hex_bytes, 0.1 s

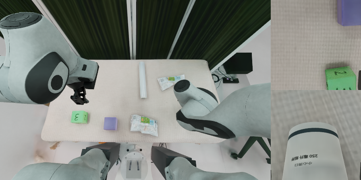R 370 712 141, 51 84 -19, -32 -2 -95, 85. L -207 468 184, 0 100 -4, -6 -4 -100, 85. Camera 766, 0 92 38, 100 -1 0

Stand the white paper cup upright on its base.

80C80380F7EA7DF800016800800800800800800003
